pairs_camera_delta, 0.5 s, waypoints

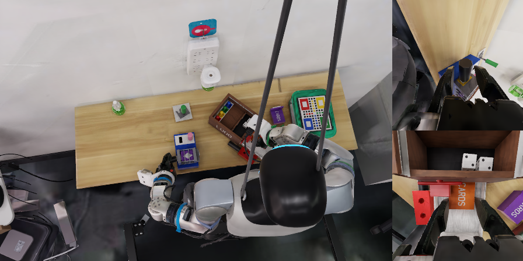R 213 23 1231, -32 2 95, 61 -76 22, 42. L -91 101 1187, 7 -53 84, -15 -84 -52, 36. Camera 1220, 0 -27 -96

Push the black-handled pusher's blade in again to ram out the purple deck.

R: position x=-3 y=-1 z=+0 rotation rx=-0.1 ry=-0.3 rz=-0.4 grip=-42 | L: position x=+0 y=+0 z=+0 rotation rx=-0.6 ry=+0.1 rz=+0.7 grip=-1
